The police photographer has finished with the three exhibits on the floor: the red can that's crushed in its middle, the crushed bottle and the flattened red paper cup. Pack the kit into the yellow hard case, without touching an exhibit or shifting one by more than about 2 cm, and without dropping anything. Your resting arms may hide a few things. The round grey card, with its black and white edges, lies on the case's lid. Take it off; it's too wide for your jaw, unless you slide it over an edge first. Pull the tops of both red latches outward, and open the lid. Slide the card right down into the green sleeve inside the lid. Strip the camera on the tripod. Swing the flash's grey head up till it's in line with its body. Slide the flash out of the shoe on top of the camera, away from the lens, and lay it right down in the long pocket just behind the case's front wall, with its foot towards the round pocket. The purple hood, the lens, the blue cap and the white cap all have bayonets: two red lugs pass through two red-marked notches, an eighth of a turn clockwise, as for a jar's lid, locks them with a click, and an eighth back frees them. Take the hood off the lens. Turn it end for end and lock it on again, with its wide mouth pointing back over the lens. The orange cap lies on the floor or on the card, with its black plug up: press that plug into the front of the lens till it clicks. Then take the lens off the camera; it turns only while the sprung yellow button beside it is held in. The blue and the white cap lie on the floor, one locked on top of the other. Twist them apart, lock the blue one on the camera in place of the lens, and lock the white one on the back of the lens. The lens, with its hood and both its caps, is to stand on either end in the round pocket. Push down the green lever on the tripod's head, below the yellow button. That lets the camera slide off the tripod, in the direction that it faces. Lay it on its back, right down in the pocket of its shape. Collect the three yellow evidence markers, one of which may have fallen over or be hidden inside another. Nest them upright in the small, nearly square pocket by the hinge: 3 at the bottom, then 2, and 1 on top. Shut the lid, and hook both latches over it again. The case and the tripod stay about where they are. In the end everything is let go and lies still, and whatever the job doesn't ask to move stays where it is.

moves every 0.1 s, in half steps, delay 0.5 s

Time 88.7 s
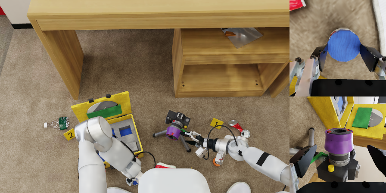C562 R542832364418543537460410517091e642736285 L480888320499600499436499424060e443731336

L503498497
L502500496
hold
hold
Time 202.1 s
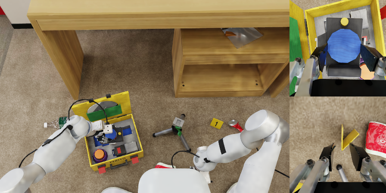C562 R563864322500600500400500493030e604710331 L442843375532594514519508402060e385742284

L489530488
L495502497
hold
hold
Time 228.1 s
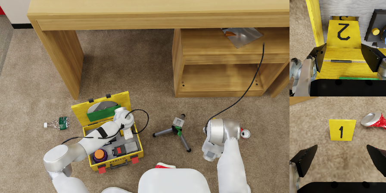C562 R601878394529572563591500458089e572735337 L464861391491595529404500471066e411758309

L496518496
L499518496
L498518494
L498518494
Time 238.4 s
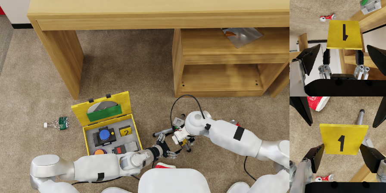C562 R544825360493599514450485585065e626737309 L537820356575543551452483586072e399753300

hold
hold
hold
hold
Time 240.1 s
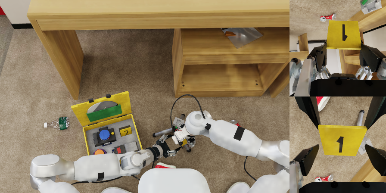C562 R543825360492599514449485585084e627737308 L537819355575543550452483586066e399753300

R640570499469536522500 L458516521479482503490
R642574497469538522500 L415530543457466509490
R592546501481524512500e521492466 L395528556453458510490
R538518504494510502500 L399520558455456510490
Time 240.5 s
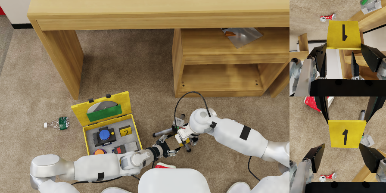C562 R551817357486599506456488589061e633734301 L537819356575543551452483586066e398752300

L396526555458452510490
L394526559461450510490
L393530557464448511490
L394530559468446512490
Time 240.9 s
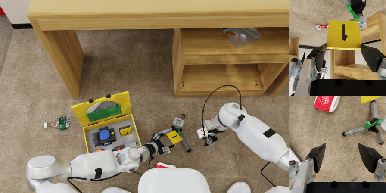C562 R572828356475597494475500597061e639734292 L523825362562559551436501577066e396750298

L397530556471444512490
Re501486507 L397532556472442514490
Re501484507 L396532557478440514490
L396532557481440514490
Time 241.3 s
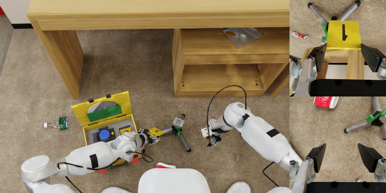C562 R572827357475597494475500597061e640732291 L501832372538579548412514546066e395749298

L406540548484446515490
L418544543488452513490
L453566523494472508490
L480584510497488503490
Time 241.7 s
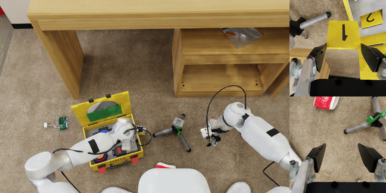C562 R572827357475596494474500597061e640732292 L480839382510590541401510504066e400751302

L496564493
L496526493
hold
hold
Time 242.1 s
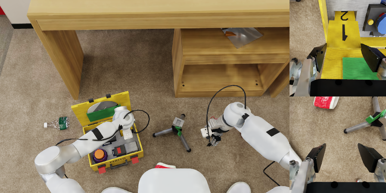C562 R572827357475597494475500597061e640731292 L464847391490593534404500472066e406754307

L504500502
hold
L503506500497500500490
L503512497495500497490
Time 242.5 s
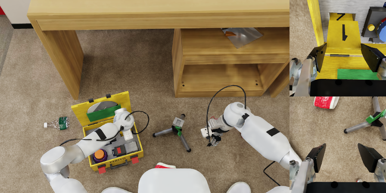C562 R572827357475597494475500597061e640731292 L464855390490594532404499471066e409757307

L501510499
L497510500
L501514499
L502518496
L500520494
L500520494
L500518494
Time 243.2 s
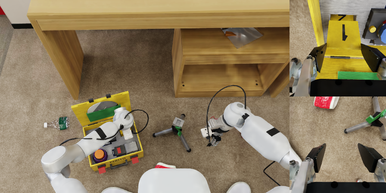C562 R572827357475597494475500597061e640731292 L464857391491595531404500471066e410758308

L500518494
L500520494
L500518494
L500518494
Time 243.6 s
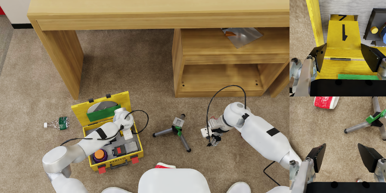C562 R572827357475597494475500597061e640731292 L464860391491595531404500471066e410758308

L499518496
L500518494
L500518494
L500518494
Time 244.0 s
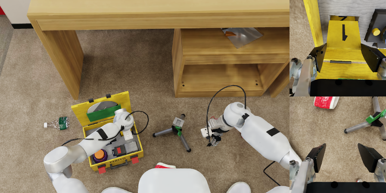C562 R572827357475597494475500597061e640731292 L464862390491595531404500471066e411759308

L500518494
L500518494
L499520496
L500518494
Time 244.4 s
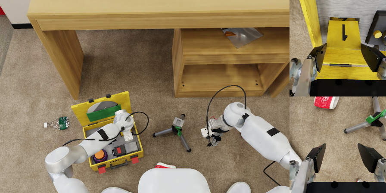C562 R572827357475597494475500597061e640731292 L464864391491595531404500471066e412760308

L499518496
L500518494
L500514494
L499514496
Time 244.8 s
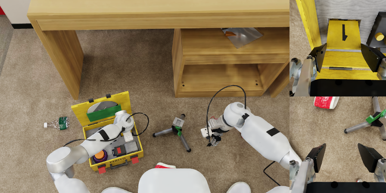C562 R572827357475597494475500597061e640731292 L464867391491595531404501471066e413761308

L500514497
L500514494
L500512494
L500512494
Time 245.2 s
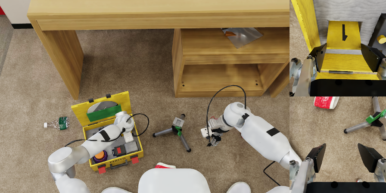C562 R572827357475597494475500597061e640731292 L464870391491595531404500471066e414762308

L500512494
L499510496
L500500500
hold
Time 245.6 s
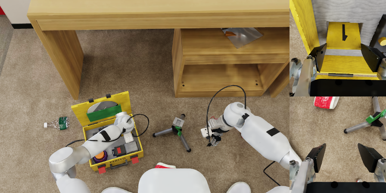C562 R572827357475597494475500597061e640731292 L464871391491595531404500471066e414762308

L499500499
hold
hold
L500500497500500500514
L500500497500500500511
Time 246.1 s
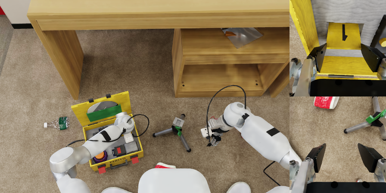C562 R572827357475597494475500597061e640731292 L464871391491595531404500471066e415763308

L500500497500500500509
hold
hold
hold
hold
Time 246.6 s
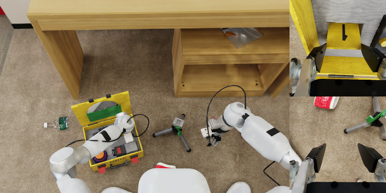C562 R572827357475597494475500597061e640731292 L464871391491595531404500471075e415763308

L499454499
L499408499499498499500
L493376507500488484460
L486372502497478473460
L458372495492466461460
L455364494492458451468
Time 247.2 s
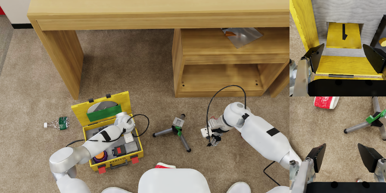C562 R572827357475597494475500597061e640731292 L463870389490595529405499470075e412761307

L441362499490454453479
L442364501490454453489
L437368507491454454500
L428372513490454455500
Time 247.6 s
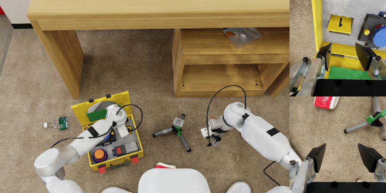C562 R572827357475597494475500597061e640731292 L460846387504597524411514456036e401753302

L424382522487454455500e471472459
L414388533487452455500
L402406546487450455500
L395424556486448457500
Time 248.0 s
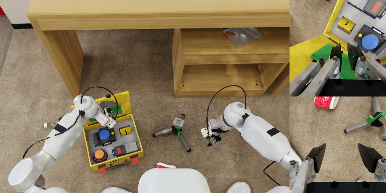C562 R572827357475597494475500597061e640731292 L448816386533592521444537426015e387743289

L388450570484446458500
L385468578486446457500
L398502574487452461500
L406526569488456468500
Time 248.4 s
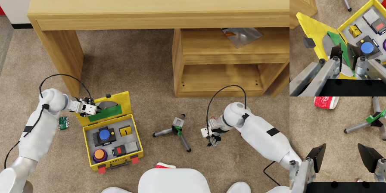C562 R572827357475597494475500597061e640731292 L435796391552582526480541411015e383738284

L445562546491474481500
L474586525496490493500
L496586504e516516518
L499574490e504512499
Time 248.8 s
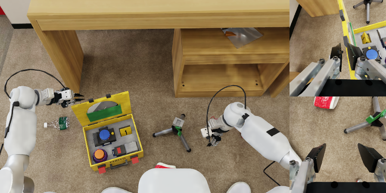C562 R572827357475597494475500597061e640731292 L414789404563568538523531408015e385739287

L504542465494494502500
L512514447493490501500
L521496439490490501500
L528502432484490503500
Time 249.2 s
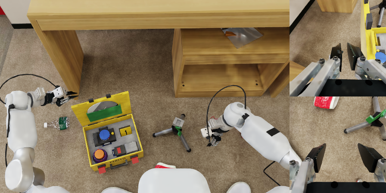C562 R572827357475597494475500597061e640731292 L408803411565563543535525410015e389743292

L531504432481486503500
L534504433480484502500
L534508433482482500500
L532510434483482502500
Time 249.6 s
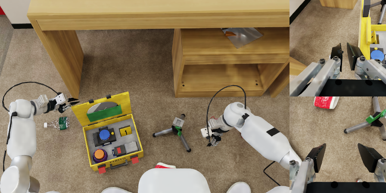C562 R572827357475597494475500597061e640731292 L408807401560566545544520412014e383741281

L530518431481480503500
L531522430480480502500
L531526430480478502500
L530526434481478503500
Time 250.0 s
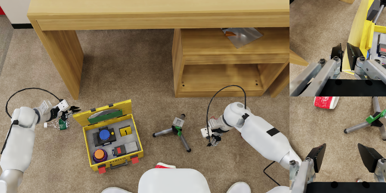C562 R572827357475597494475500597061e640731292 L412807391554572545555510417014e378734269

L530530434481478503500
L528534435482476500500
L527538436483476502500
L525540438483476502500
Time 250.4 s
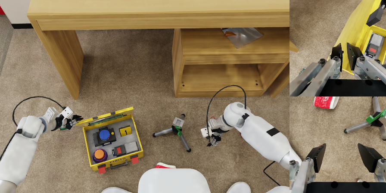C562 R572827357475597494475500597061e640731292 L415810380544578544569502428014e374725260

L526542439484476503500
L523546442484476503500
L523548445486476502500
L522550449486474502500
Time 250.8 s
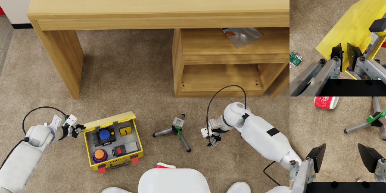C562 R572827357475597494475500597061e640731292 L419816368534584542583495444014e373717254

L519550452487472503500
L520552456489474502500
L520556459489474502500
L518556463490472504500
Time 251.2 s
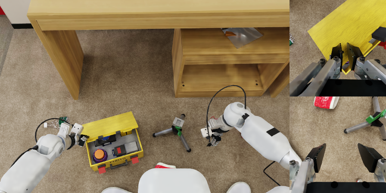C562 R572827357475597494475500597061e640731292 L422823359525588540591492460014e373715253

L516558467493472504500
L516558470493472504500
L512562471491472502500
L513560475493472504500
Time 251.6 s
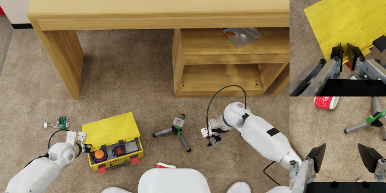C562 R572827357475597494475500597061e640731292 L424833351515592537598492480014e374719255

L504562480494470505500
L508562482494470505500
L504556486494470505500e522572504
L505550490496472504500e525570502
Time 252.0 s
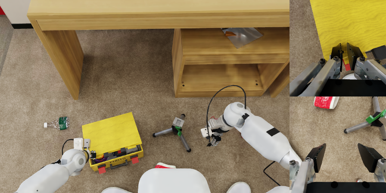C562 R572827357475597494475500597061e640731292 L427844345505594534600494501014e375728257

L500528500499484501500
L499510501
L494500502
hold
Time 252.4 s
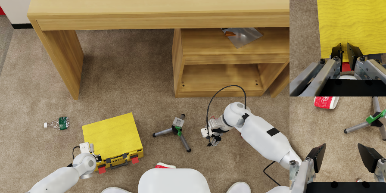C562 R572827357475597494475500597061e640731292 L428856342495595530598499522014e378740259

hold
hold
hold
L509478476496498498531
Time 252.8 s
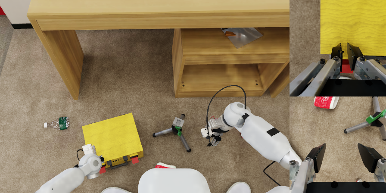C562 R572827357475597494475500597061e640731292 L428859341492595529596499528014e380746260

L518454454490498498531
L540456422482502495522
L556474400474502491506
L538490432482502495500
L514496480496502498500
L500500497
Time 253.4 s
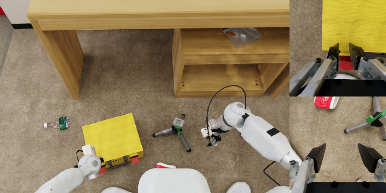C562 R572827357475597494475500597061e640731292 L430854335493597523595500530041e379744259

hold
hold
hold
L510544472499500499471
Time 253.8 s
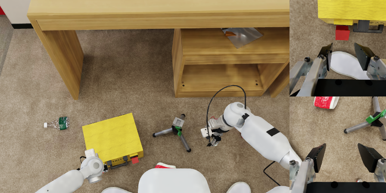C562 R572827357475597494475500597061e640731292 L436852324496599514596499529044e378741258

L519588446499500499471
L513608457494500500479
L497598497496500501494
L484548536
L480506544
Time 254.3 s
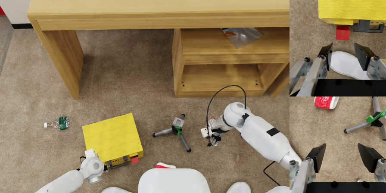C562 R572827357475597494475500597061e640731292 L436854324496599516596499529037e379743258

L486478547
L488474538
L488476538
L486478544
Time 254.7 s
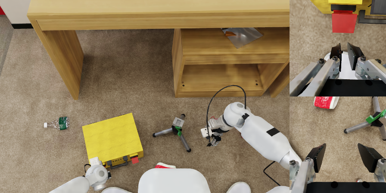C562 R572827357475597494475500597061e640731292 L438872320496599513596500529016e382751258

L490488531
L490492522
L502492485
L513492448
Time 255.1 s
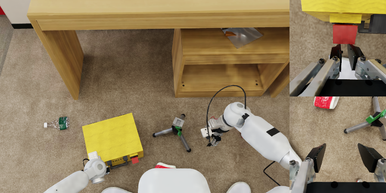C562 R572827357475597494475500597061e640731292 L436868327497599513596500529016e383751260

L557500452
L594510476e536568498
L627512516e563604517
L631514531
